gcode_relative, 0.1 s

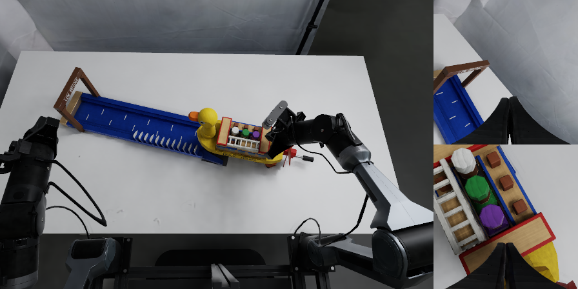R 307 -172 158, 32 38 -87, 76 -65 0, 0. L 246 349 356, 93 22 -31, 37 -65 67, 0. Camera -6 2 851, 38 -2 -92, -1 -100 2

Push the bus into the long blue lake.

T1 G91 G1 X0.1 Y0.2 Z-2.6 A-0.1 B0.1 C-0.1 S0.3
T2 G91 G1 X0.0 Y0.0 Z0.0 A0.0 B0.0 C0.0 S0.1
